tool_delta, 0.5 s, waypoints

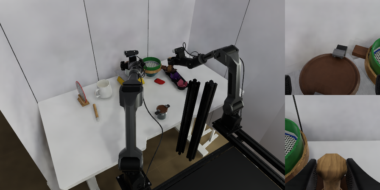R 198 728 1214, -50 36 79, 85 1 53, 29. L -70 677 1077, -17 42 89, 98 0 19, 87. Camera 848, 0 66 75, 100 0 0

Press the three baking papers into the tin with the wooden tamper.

R473500508499502500471 L500500500500500500501
